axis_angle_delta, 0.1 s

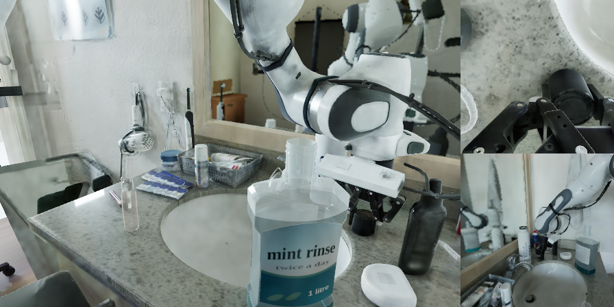R 667 -157 16, 13 1 -99, -2 100 1, 42. Camera 85 -356 363, 65 68 -33, 72 -69 0

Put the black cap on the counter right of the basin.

position: 0.1 -0.3 -0.2; rotation: -0.47 -0.85 0.22 0.6; gripper: 0.2
